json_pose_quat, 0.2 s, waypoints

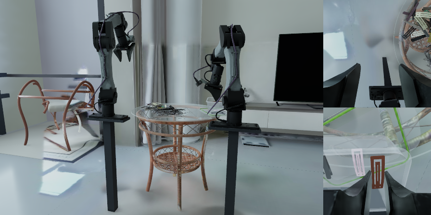R 330 -216 65, 4 21 -98, 100 2 4, 19. L 295 350 308, 54 -1 -84, -3 -100 -1, 59. Camera -959 -281 252, 94 29 -18, 30 -95 0
{"right": {"position": [0.330, -0.216, 0.065], "rotation": [0.061, -0.694, -0.712, -0.090], "gripper": 0.019}, "left": {"position": [0.295, 0.350, 0.308], "rotation": [0.000, -0.960, 0.018, -0.279], "gripper": 0.059}}

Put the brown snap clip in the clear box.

{"right": {"position": [0.318, -0.218, 0.041], "rotation": [0.090, -0.692, -0.712, -0.076], "gripper": 0.006}, "left": {"position": [0.296, 0.350, 0.308], "rotation": [0.001, -0.960, 0.017, -0.279], "gripper": 0.060}}
